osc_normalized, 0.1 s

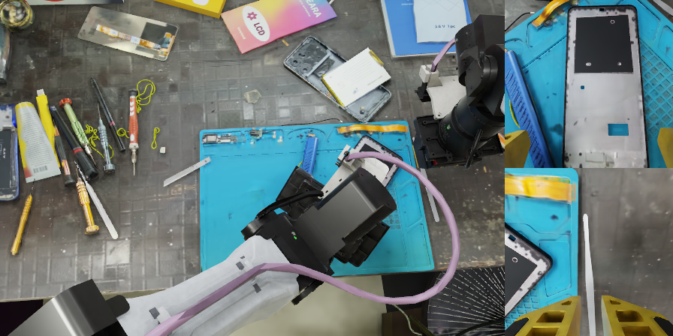R 325 -269 48, 2 1 -100, 6 -100 -1, 14. L 265 -117 48, 48 -38 -79, -63 -78 -1, 89. Camera 99 15 699, 33 -2 -94, -7 -100 0

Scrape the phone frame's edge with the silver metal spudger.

[-0.002, 0.001, -0.010, 0.000, 0.000, 0.000, 0.72, 0.004, -0.009, -0.017, -0.003, 0.004, -0.007, -0.86]
